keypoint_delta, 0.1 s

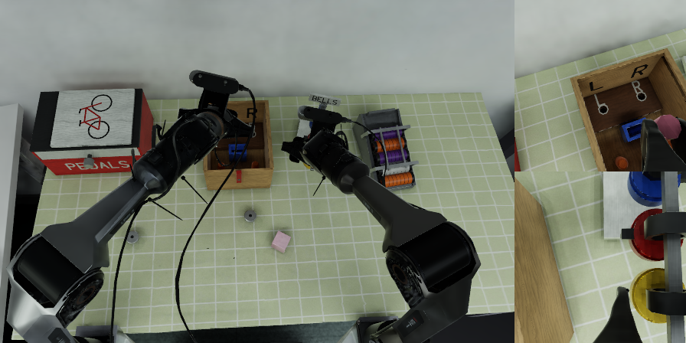R 160 791 409, 10 90 43, 97 0 -22, 53. L -39 679 433, 18 75 64, 96 1 -27, 15. Camera 909, 4 91 42, 100 -4 0

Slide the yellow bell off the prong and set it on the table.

R504507502504499499496499502 L500500500486500504514500496
